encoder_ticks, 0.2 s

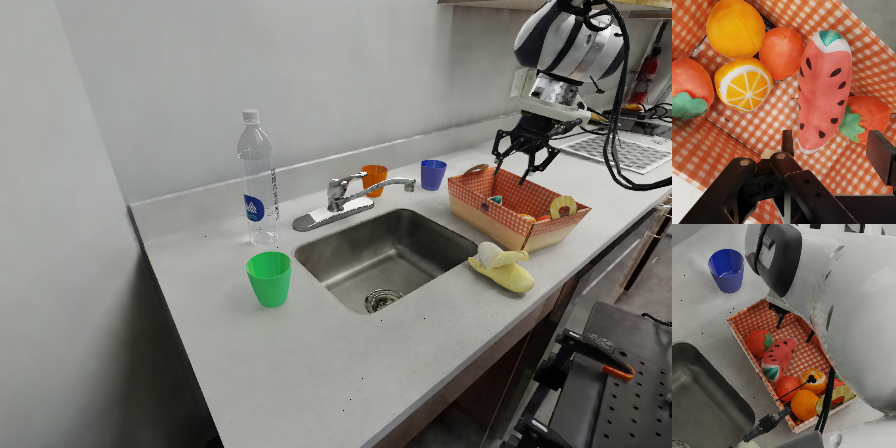R joints -29 24 -18 -111 28 124 11, 453 -384 123, 14 26 -96, 95 24 20, 57. Camera 241 447 431, 59 -63 -51, -72 -69 0
1718,2317,1841,785,2368,3463,2169,57

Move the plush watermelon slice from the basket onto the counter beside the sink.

1677,2364,1861,837,2410,3391,2116,64
